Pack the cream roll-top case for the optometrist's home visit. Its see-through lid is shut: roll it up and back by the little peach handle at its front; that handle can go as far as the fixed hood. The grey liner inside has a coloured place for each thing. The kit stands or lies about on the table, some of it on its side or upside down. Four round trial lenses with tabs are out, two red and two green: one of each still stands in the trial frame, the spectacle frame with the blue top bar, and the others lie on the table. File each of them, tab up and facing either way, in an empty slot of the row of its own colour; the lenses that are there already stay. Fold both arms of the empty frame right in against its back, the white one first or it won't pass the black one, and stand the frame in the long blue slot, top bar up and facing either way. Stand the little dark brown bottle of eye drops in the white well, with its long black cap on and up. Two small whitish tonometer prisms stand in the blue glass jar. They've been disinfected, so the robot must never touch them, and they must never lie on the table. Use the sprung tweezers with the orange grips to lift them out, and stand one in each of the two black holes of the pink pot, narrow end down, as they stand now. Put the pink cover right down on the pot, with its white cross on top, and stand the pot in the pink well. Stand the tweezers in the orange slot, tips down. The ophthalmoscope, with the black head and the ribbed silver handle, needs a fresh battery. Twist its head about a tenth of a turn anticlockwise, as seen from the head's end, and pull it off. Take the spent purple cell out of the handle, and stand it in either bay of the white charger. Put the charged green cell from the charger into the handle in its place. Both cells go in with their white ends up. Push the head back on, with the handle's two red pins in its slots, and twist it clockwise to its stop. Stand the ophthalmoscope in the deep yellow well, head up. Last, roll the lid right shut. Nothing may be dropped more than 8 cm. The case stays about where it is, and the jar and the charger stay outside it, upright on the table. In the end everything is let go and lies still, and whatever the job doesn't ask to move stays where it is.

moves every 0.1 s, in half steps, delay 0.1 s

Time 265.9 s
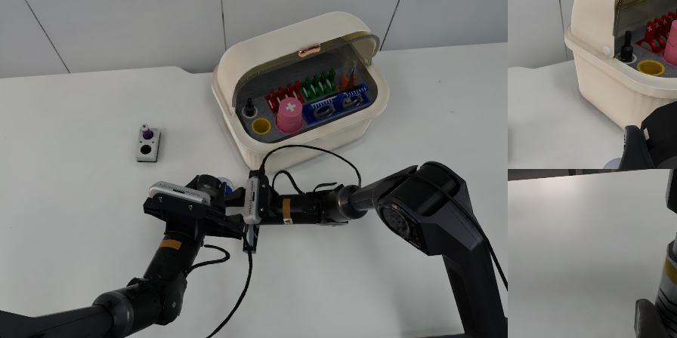C564 R477706325404527503504502600029 L480675327525532591596499474040

L502512502497498504490
L500512502
L499510504
L499504504
L501502504
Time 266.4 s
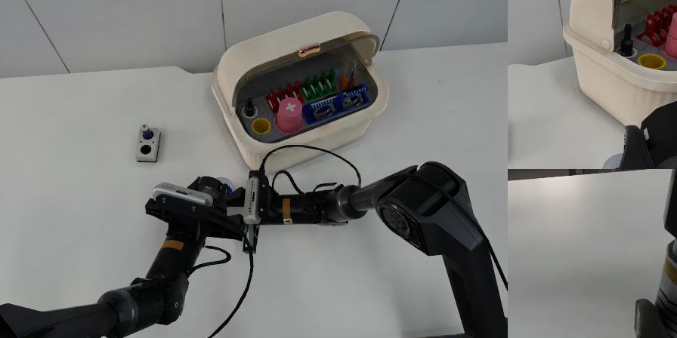C564 R477706325404527503504502600029 L480677328525533591596501474040

hold
hold
L500514502
L498526502500498498490
L498522502
L498512500
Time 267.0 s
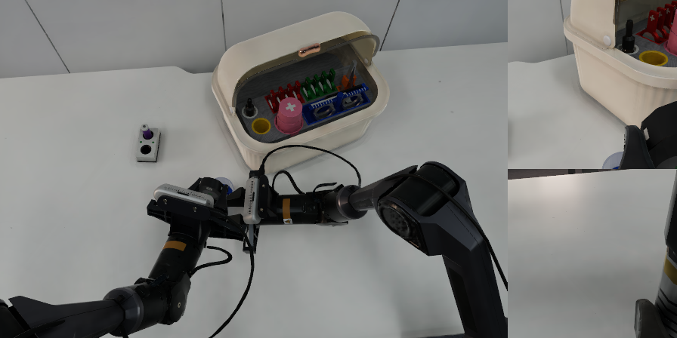C564 R477706325404527503504502600029 L480680328524533591597500474040

L498506500
L498504500
L496504499
L498504498
L498504498
L498504498
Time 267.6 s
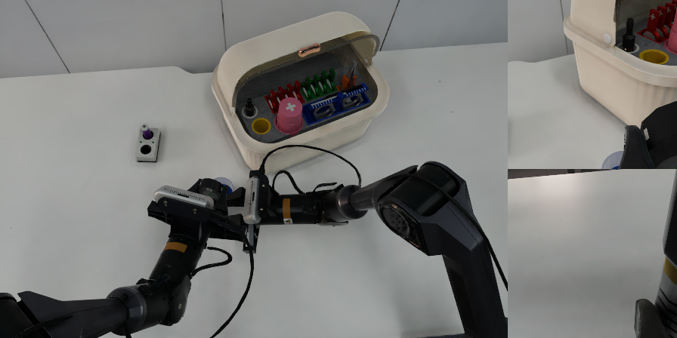C564 R477706326404527503504502600029 L480680328524532591597500475040

L498504500
hold
hold
L500502498500514500490
L500502498500528502490
L502502498500536502490
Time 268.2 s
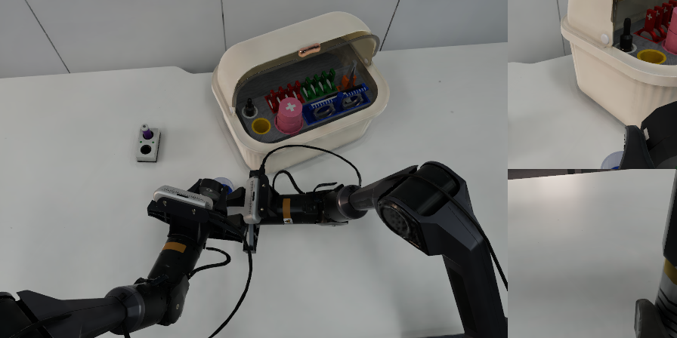C564 R477706326404527503504502600029 L480680328528532591596500471040

L502504498498538502490
L500504498497538504490
L501504496497536504490
L501504496497534504490
L503504496497532504490
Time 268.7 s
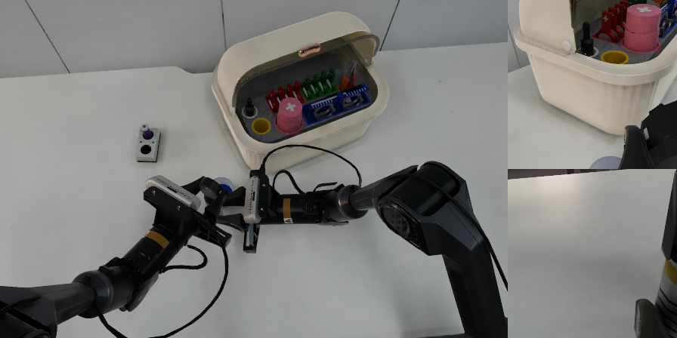C564 R477706326404527503504502600029 L481681328551531580585499447040

L502502498499530504490
L502502500499528504490
L502502500499528504490
L502502502499528504490
L502502502502530502490
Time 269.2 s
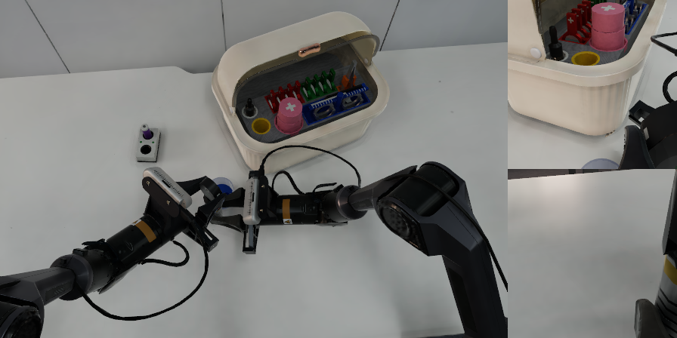C564 R477706325404527503504502600029 L481681327566532568572500430040

L502502502502530502490
L502502500502520502490
L500502502499510504490
L499502504
hold
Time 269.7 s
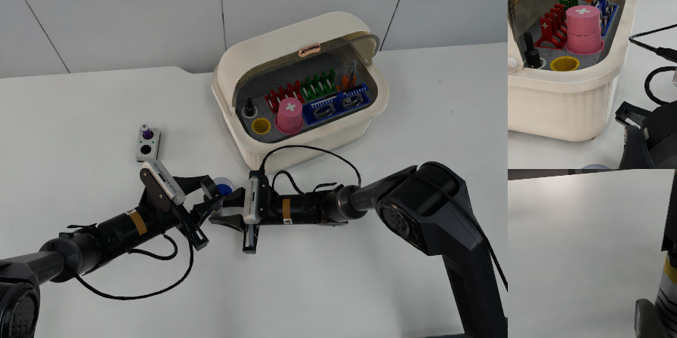C564 R477706325404527503504502600029 L481681327575532558562499421040

hold
L499502504
L497502504
hold
L500494502
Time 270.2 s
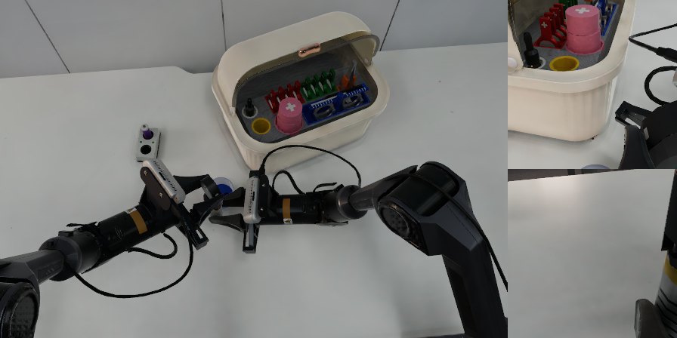C564 R477706325404527503504503600029 L481680327575532558561498421040

L500486500504498503490
L500486500
L498488502
L498492500
L498492500
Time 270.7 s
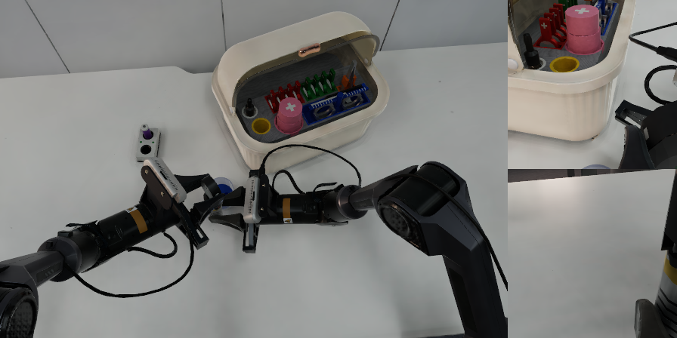C564 R477705326404526503504502600029 L481680327575533558561499421040

L498492500
L498492500
L498494500
R502504500 L500494500
R502506500 L500496500
R502506500
R502506500
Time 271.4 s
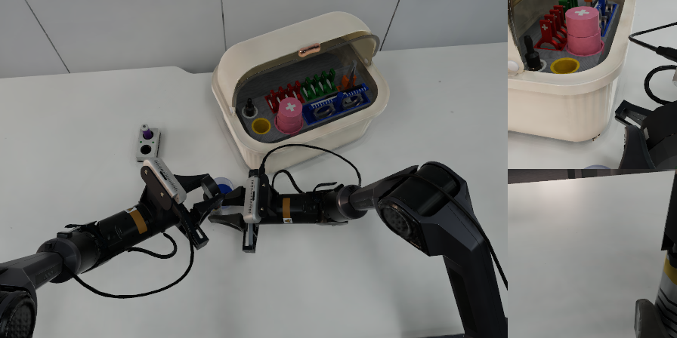C564 R477705326403526503504501600029 L481679327574533558561500421040

R502506500
R502506500
R502504502
R502504500
R502504500
R502504500
R500504500
R500504500
R500504500
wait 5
R500504500500500498520
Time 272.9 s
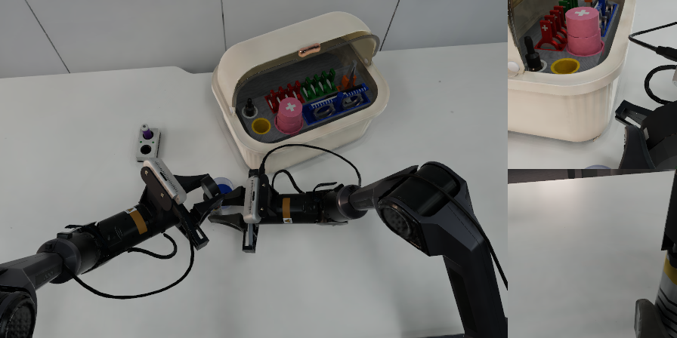C564 R476705326403526503504501600029 L481679327574533558561501421040

R500502500500500500520
R500502500500500500512
hold
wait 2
L494470529510490501490
L488440559522482503490
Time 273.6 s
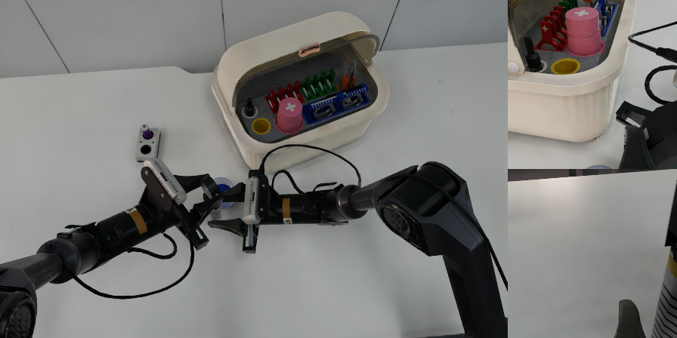C564 R477705325404526503503501600047 L481679327574533559562501421040

R528492500 L475400575536474505490
R557488498 L466370582546470506490
R587492486497504492500 L455338576552466505490
R602492480496508487500 L449330563550464501490
R621484499497524481500 L451342535541466498490
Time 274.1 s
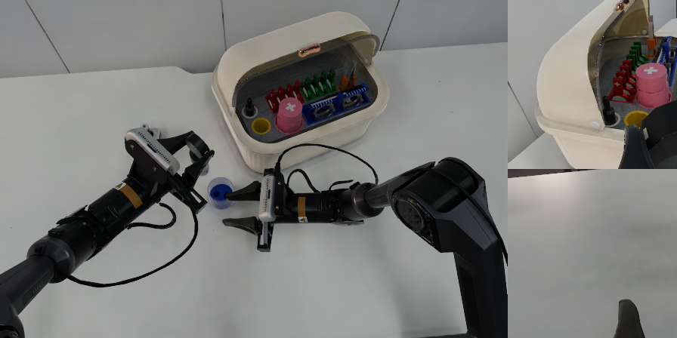C564 R486705326404529505506503600047 L475659341560519578575520437040

R635482515495540475500 L453348520537468497490
R643478528498550471500 L455346506533470495490
R646472539500556472500 L456342498533472493490
R641456548505558477500 L461340488530474488490
R636444554511558479500 L466340481528476486490
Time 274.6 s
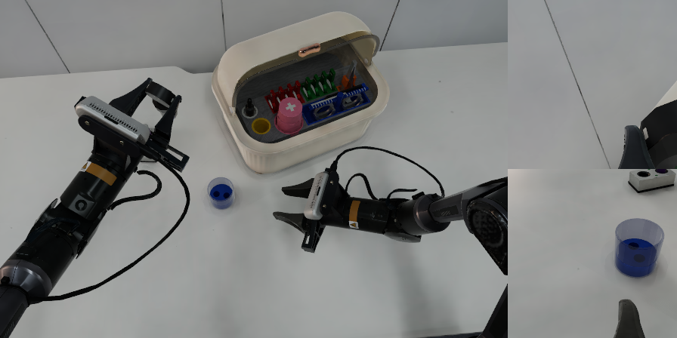C564 R513698329415544530534501594047 L464628344541497591588529462040

R626428554516556484500 L505372493509486479490
R617416555518554486500 L544404506493494475490
R602400549520552491500 L577482529475504480490
R591390543517550494500 L593546545463510489490
R572384522506548501494 L595596560458512498490
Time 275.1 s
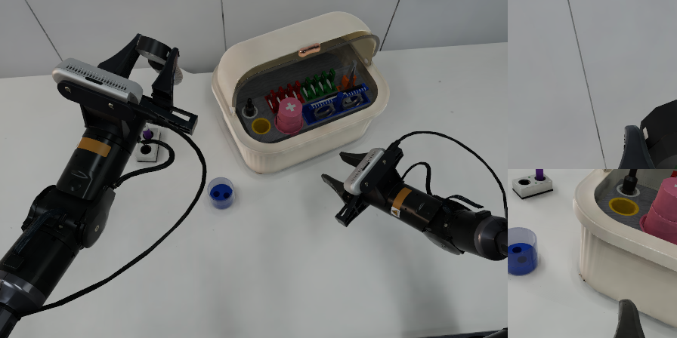C564 R536680341437544564565484574047 L469609346532491594594515469040

R554376504497544508494 L594614564457512502490
R533408464478534513495 L588610563463510505490
R524446429466524515500 L586604563469510506490
R523486422464516513500 L580594564475508505490
R526502431470512512500 L578588564477508503490
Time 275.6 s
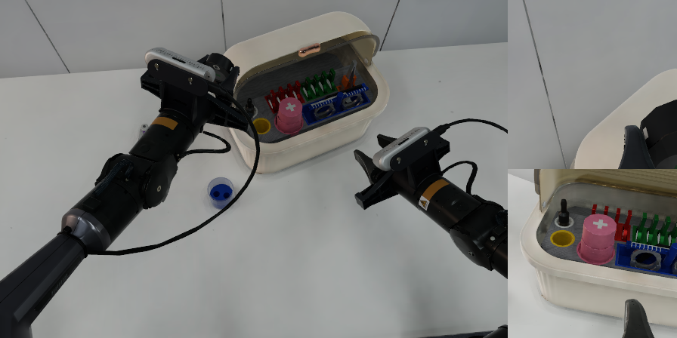C564 R546661337454547575582491556041 L487635358538520590591505460040

R516504460480508509500 L567574556483506504490
R507506477489504505500 L560562547488506502490
R502508488 L551552540492506501490
R501506492 L545544537494506501490
R501504492 L535540525
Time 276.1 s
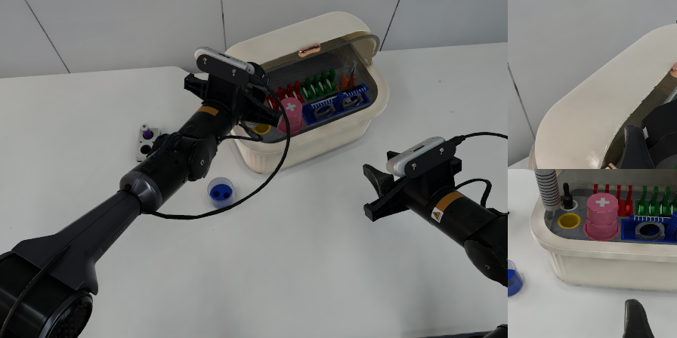C564 R548660331455553572585501552041 L498653369540533585590500457040

R501504492 L526538514
R501504494 L517518506
R501504496 L514498504506502499490
L510490501
L510490501
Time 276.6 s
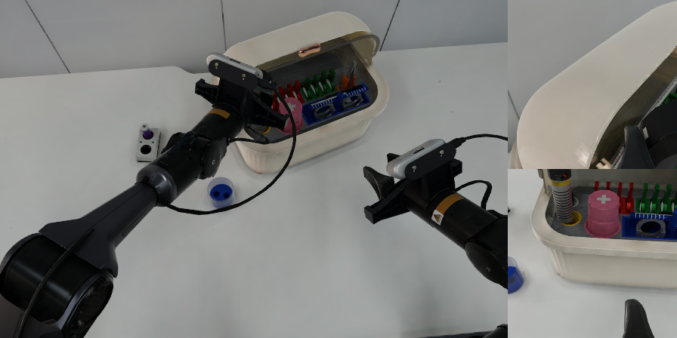C564 R549661331455553572585501552041 L501661371541536584590499457040

L510490499
L510490499
L508490499
L504492501
L502494502
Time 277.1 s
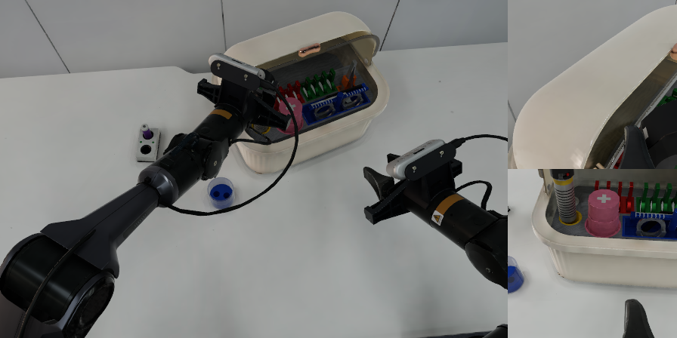C564 R549661330455553572585501552041 L502660371541534584590500456040

L500496502
L500496502
L500496502
hold
hold
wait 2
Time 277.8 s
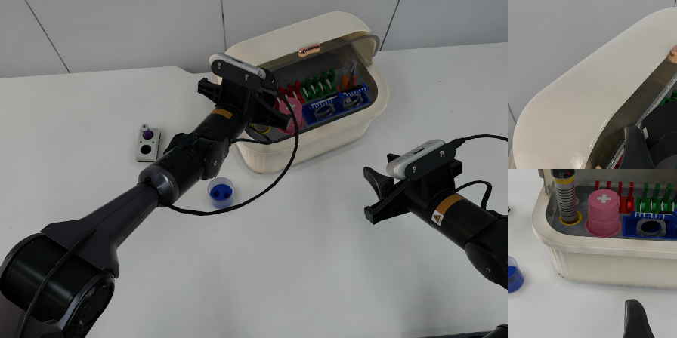C564 R549661330455553572585501552041 L502660371542534584590500456040

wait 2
L499502506
L498502512
L496502512
L495504505
L495504503
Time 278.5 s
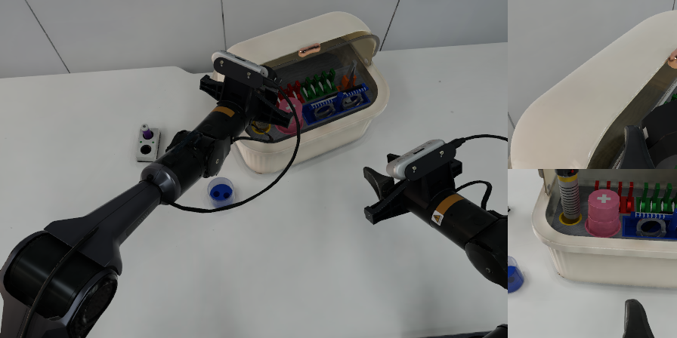C564 R549661330455553572585501552041 L503659372542533584589501455040

L494504501
L494504501
L494504501
L496504501
L498504500
hold
